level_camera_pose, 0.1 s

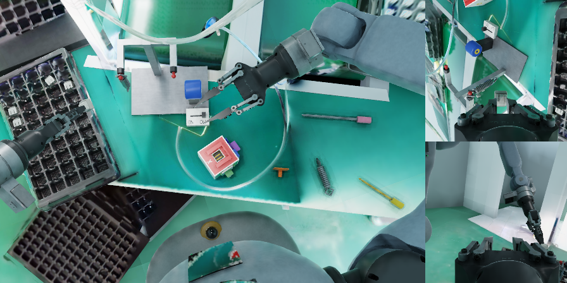R -18 836 212, -85 19 -49, -52 -15 84, 33. L -282 927 241, 48 60 64, -68 72 -16, 17. Camera 1129, 0 98 18, 100 0 0
R496709303415519451448485584033 L429732310548560564432572484017

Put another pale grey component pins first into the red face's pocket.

R496709303415518451448484584032 L437728308554550567441580488002
